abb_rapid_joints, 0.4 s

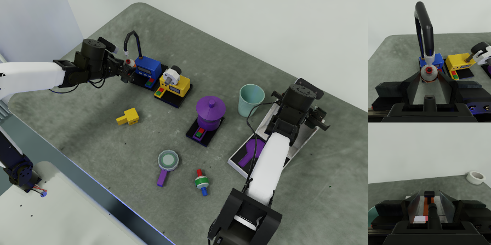R joints 7 126 109 -10 12 7, 645 -274 178, 87 -13 -48, -15 -99 0, 47. L joints -2 95 57 4 0 0, 476 286 120, 81 -2 -59, -3 -100 0, 44. Camera 80 -241 821, 40 29 -87, 59 -81 0
T_ROB_R: MoveAbsJ [6.9,126.2,108.8,-9.7,12.3,7.5], vmax, fine, tool0;
T_ROB_R: g_MoveTo 47.5;
T_ROB_L: MoveAbsJ [-2.1,95.0,56.9,4.4,-0.3,0.3], vmax, fine, tool0;
T_ROB_L: g_MoveTo 44.3;

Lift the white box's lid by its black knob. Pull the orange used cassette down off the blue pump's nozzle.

T_ROB_R: MoveAbsJ [7.6,119.5,100.7,-8.7,12.8,7.7], vmax, fine, tool0;
T_ROB_R: g_MoveTo 47.7;
T_ROB_L: g_MoveTo 31.2;
